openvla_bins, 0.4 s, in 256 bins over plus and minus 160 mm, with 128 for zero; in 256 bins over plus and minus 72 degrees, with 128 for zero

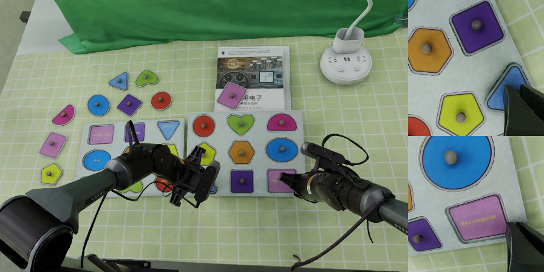R 236 127 812, -4 16 99, 93 36 -3, 5. L -4 115 831, 47 32 82, -43 90 -11, 12. Camera 837, -12 -41 -90

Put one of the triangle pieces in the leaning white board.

128 128 128 128 128 128 11 131 129 127 128 128 128 19
